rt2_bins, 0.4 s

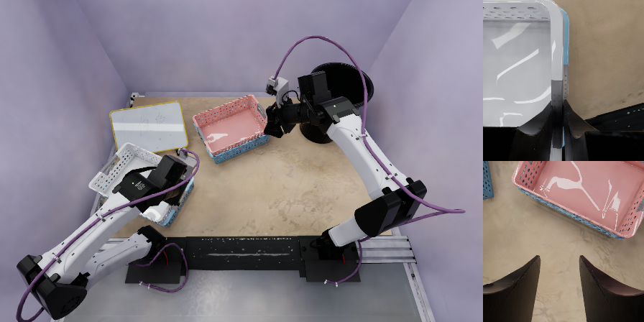R 347 -88 268, 41 68 -61, 81 -58 -11, 45. L 161 225 129, 45 -7 -89, -42 -90 -14, 11. Camera -110 10 857, 48 -1 -87, 0 -100 0

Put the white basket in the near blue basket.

0 128 128 128 128 128 128 133 128 128 119 128 128 128 255
